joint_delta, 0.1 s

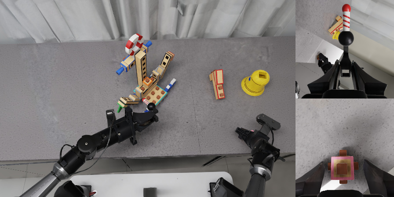R joints -35 60 -33 4 37 0, 205 -432 21, 40 -30 -87, -60 -80 0, 71. L joints -40 64 -48 -86 18 -26, 238 -12 211, 49 -84 -22, 47 4 88, 20. Camera -6 -8 888, 42 1 -91, -2 -100 -2

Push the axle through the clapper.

R498507503506489491501 L500500500500500500480
